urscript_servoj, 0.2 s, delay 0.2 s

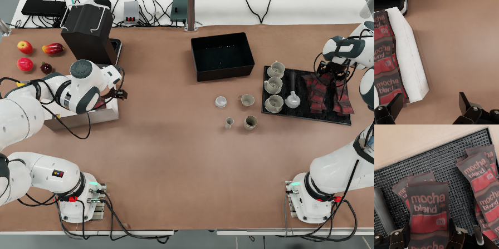R joints 2 11 -18 -128 8 138 7, 519 -670 127, -1 2 -100, -48 -88 -2, 57. L joints -13 -27 -15 -162 1 150 -22, 377 368 199, 26 0 -97, -9 -100 -3, 84. Camera -191 18 1187, 40 1 -92, 0 -100 -1
servoj([0.0352, 0.1927, -0.3190, -2.2328, 0.1409, 2.4084, 0.1226]) # right
rq_move(94) # right
servoj([-0.2196, -0.4645, -0.2590, -2.8312, 0.0193, 2.6165, -0.3870]) # left
rq_move(16) # left

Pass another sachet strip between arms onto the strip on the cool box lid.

servoj([0.1352, 0.0357, -0.2729, -2.3741, 0.0305, 2.4190, 0.4209]) # right
rq_move(207) # right
servoj([-0.3230, -0.4156, -0.2863, -2.7428, -0.0413, 2.5545, -0.3461]) # left
rq_move(15) # left
